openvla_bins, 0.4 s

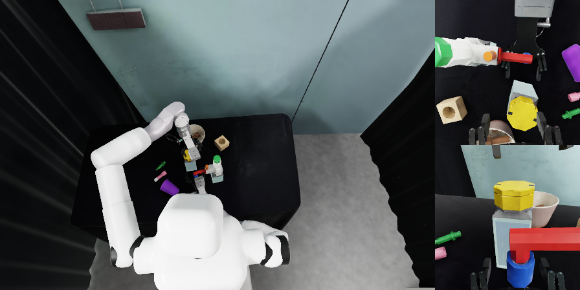R -125 144 1347, -34 -71 62, 94 -30 16, 71. L -122 30 1237, 13 57 81, -91 40 -14, 71. Camera 1296, 1 -49 -87

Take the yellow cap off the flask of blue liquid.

129 128 128 128 128 128 253 115 124 140 136 138 181 253
